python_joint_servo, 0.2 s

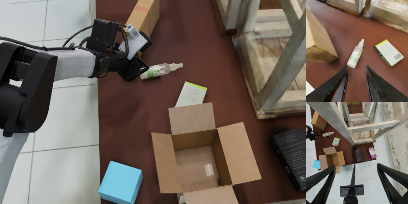R joints -14 78 99 -84 -6 -12, 278 -360 496, 48 0 -88, -1 -100 0, 98. L joints -19 153 105 0 23 22, 564 51 113, 46 -56 -69, -77 -64 1, 40. Camera 0 -4 850, 51 2 -86, 1 -100 -1
right.servo_j([-0.238, 1.357, 1.735, -1.463, -0.105, -0.204])
right.gripper.move(0.098)
left.servo_j([-0.334, 2.665, 1.833, -0.002, 0.395, 0.389])
left.gripper.move(0.040)

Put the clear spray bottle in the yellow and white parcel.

left.servo_j([-0.330, 2.739, 1.920, 0.028, 0.410, 0.379])
left.gripper.move(0.041)
